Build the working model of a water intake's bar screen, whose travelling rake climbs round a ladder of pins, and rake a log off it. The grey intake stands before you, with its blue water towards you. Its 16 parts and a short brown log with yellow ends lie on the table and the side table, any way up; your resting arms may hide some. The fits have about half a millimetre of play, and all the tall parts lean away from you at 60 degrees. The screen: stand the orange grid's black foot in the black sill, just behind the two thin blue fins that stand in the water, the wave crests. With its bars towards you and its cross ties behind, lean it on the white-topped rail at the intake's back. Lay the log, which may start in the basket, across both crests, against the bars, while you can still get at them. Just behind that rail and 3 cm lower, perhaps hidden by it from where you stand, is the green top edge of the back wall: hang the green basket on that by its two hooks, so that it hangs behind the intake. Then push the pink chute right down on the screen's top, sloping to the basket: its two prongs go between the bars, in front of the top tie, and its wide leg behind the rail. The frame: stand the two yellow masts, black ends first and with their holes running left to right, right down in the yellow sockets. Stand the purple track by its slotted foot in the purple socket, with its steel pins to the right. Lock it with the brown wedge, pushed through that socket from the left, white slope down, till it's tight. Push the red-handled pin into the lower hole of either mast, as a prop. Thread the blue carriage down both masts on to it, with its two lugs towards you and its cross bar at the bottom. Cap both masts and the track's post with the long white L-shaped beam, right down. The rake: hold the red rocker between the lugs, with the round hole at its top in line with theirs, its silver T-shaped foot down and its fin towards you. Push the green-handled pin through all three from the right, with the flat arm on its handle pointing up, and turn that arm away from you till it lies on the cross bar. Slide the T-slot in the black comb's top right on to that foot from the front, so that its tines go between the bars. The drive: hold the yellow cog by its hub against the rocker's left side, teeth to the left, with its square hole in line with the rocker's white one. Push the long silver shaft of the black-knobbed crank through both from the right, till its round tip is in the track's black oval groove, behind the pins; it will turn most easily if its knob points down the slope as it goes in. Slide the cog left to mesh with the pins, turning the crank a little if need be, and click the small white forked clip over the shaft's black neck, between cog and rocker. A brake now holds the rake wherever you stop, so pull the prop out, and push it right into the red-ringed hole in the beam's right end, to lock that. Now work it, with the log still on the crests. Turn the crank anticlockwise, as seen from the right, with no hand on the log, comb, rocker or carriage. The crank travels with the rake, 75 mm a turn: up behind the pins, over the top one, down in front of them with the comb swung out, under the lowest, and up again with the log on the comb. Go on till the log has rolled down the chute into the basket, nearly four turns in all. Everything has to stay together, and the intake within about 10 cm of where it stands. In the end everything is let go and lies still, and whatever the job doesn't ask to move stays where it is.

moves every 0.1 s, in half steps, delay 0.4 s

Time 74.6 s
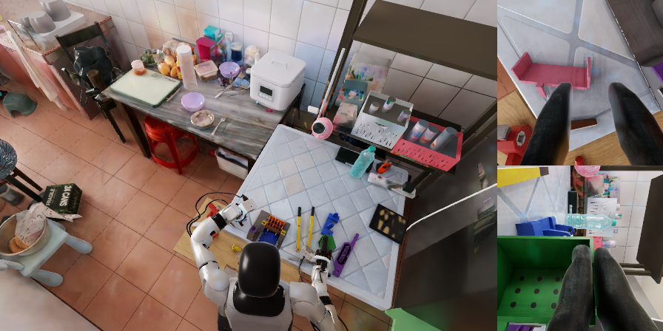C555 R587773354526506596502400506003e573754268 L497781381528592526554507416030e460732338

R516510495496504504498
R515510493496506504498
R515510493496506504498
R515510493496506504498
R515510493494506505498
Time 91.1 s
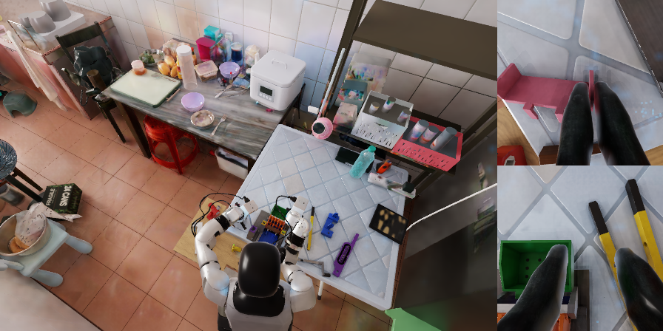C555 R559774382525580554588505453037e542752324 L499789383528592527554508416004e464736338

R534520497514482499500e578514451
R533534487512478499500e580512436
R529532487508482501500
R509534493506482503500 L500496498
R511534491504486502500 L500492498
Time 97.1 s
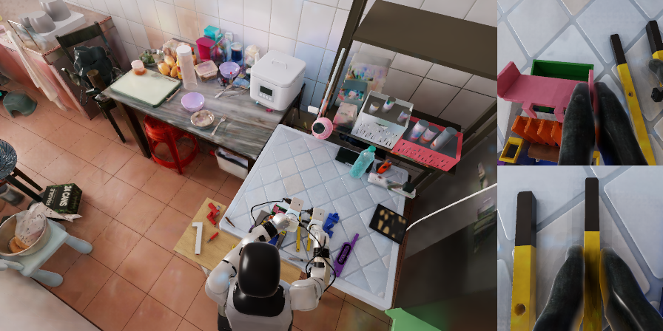C555 R580794381512574567597505477012e571755309 L550770380519577561592507462003e506731331

R511476513508502497490
R511478511508502497490
R511478513508502497490
R507480511508502497490
R505488508
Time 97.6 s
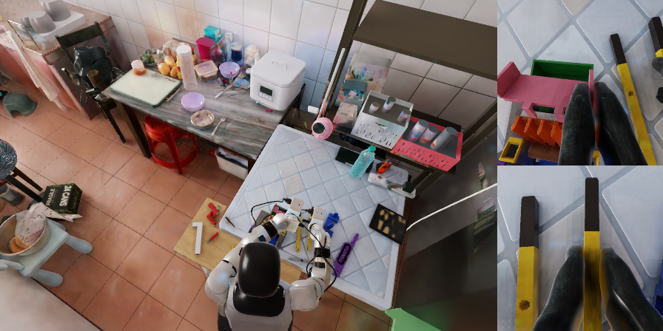C555 R580792381512574567597505477012e571755309 L550770380519577561592507461003e506731331

R502494504
hold
hold
hold
L498502498500498500498
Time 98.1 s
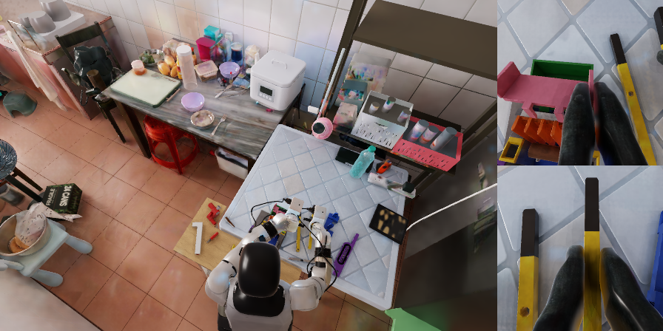C555 R581789383514571569597504476012e572754309 L550770380519577561592507461003e506731331

L496502498498496500498
L498504496
L500504496
L502502496
hold
hold
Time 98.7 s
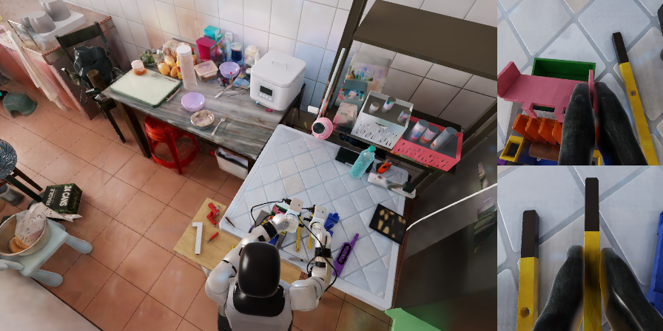C555 R581789383514571569597504476012e572754309 L549770379518577561592508462003e506731331

hold
hold
hold
L502502498498500498498
L502504498
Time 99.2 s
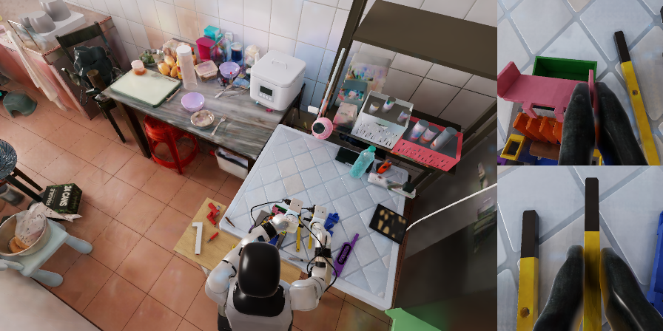C555 R581789383514571569597504476012e572754309 L549771379517577561592509463003e505732332

L500506496
L500506496
L500506496
L500504496
L498506496
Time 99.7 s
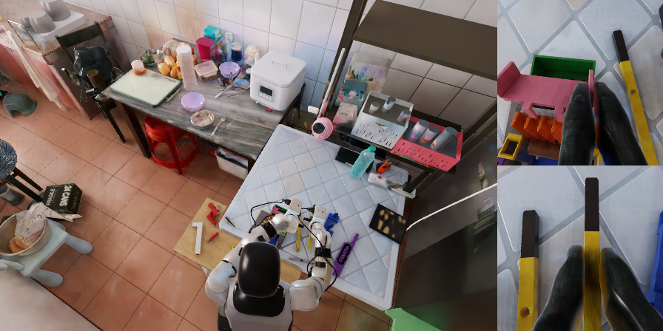C555 R581789383514571569597504476012e572754309 L549771379518578560593507463003e505732332

L500504496
L500504496
L500506496
L499506494
L500506496
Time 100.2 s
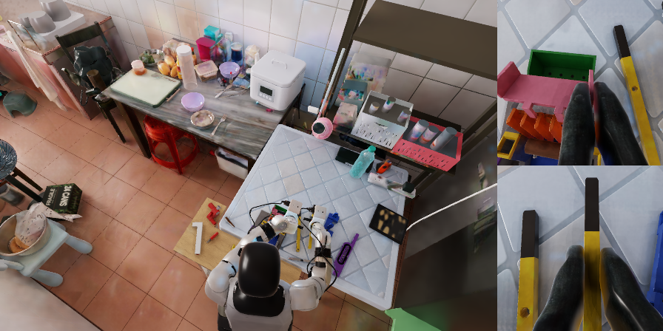C555 R581789383514571569597504476012e572754309 L548773378518578560593507463003e504734332

L500504496
hold
hold
hold
hold
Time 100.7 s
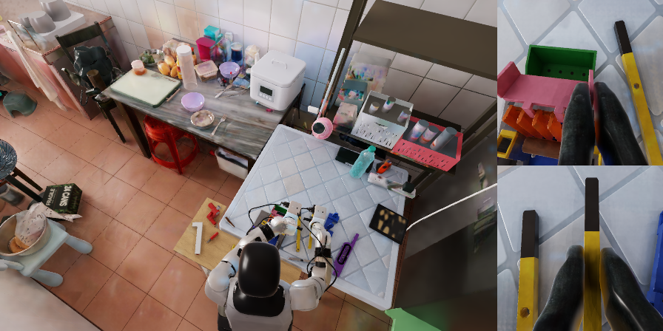C555 R581789383514571569597504476012e572754309 L548774377518578560593507463003e503736332

L500506496
L497508494498500500498
L497512492
L497514492
L495518490
L495518490
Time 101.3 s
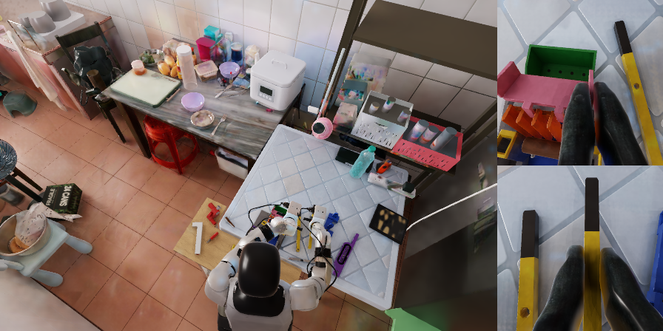C555 R581789383514571569597504476012e572754309 L548774377518577561593507463003e503737332

L499510492
L499508494498502502498
L499506494
L498508496
L498508496
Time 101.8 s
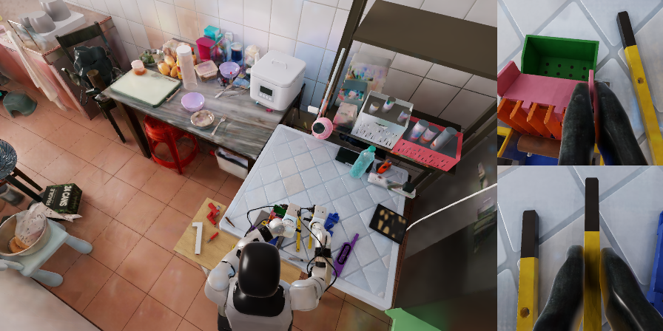C555 R581789383514571569597504476012e572754309 L547777376518578560593506464003e502740332

L498508496
L498506496
L500506496
L499508494
L498506496
L498506496
L498506496
L500506498
L500504498
L498506498
L498504498
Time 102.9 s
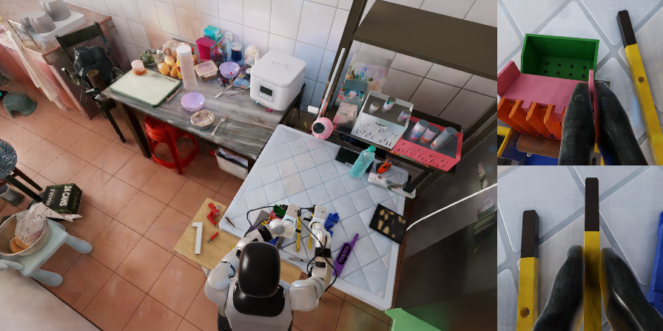C555 R581789383514571569597504476012e572754309 L547777376518578560593507463003e501740332

L500504498
L498504498
L498504498
L500504498
L500502498
L500500500
L500500498500500500514
L500500498500500500512
L500498500500500500508
hold
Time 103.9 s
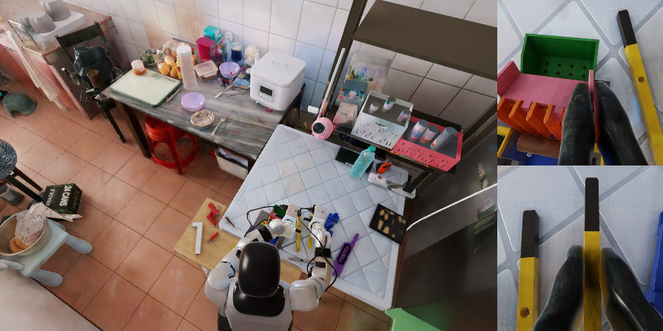C555 R581789383514571569597504476012e572754309 L547777376518578560593507463003e502740332

hold
hold
L499486494
L497476484
L498464476
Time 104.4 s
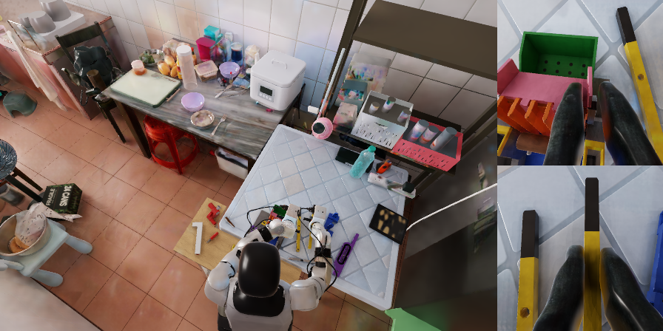C555 R581789383514571569597504476012e572754309 L547778375518579559592507463013e501740332

L499454472
L500448474504500496500
L500448476503500494500
L489462489506512495524
L482474502506524497524
